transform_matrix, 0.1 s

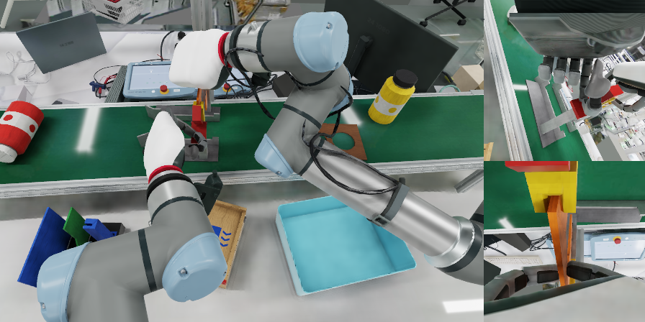R 723 64 369, 48 -11 -87, 8 99 -8, 3, tips -25 111 199, -22 129 203, -33 93 138, -54 91 136, -77 93 132. L 586 72 332, 63 -59 -50, 69 73 0, 0, tips 4 121 187, 7 136 191, 21 107 130, 41 110 127, 63 116 119. Camera 182 11 825, 56 -6 -83, -4 -100 5
right matrix: -0.875 0.079 0.478 0.723 0.031 0.994 -0.108 0.064 -0.483 -0.080 -0.872 0.369; gripper: 0.003; thumb: -0.025 0.111 0.199; index: -0.022 0.129 0.203; middle: -0.033 0.093 0.138; ring: -0.054 0.091 0.136; little: -0.077 0.093 0.132
left matrix: -0.363 0.686 0.631 0.586 0.345 0.728 -0.593 0.072 -0.866 0.002 -0.501 0.332; gripper: 0.000; thumb: 0.004 0.121 0.187; index: 0.007 0.136 0.191; middle: 0.021 0.107 0.130; ring: 0.041 0.110 0.127; little: 0.063 0.116 0.119

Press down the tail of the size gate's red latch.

right matrix: -0.875 0.080 0.478 0.724 0.032 0.994 -0.109 0.064 -0.484 -0.080 -0.872 0.364; gripper: 0.000; thumb: -0.025 0.110 0.199
left matrix: -0.362 0.686 0.632 0.586 0.344 0.728 -0.593 0.072 -0.866 0.003 -0.499 0.332; index: 0.007 0.136 0.190
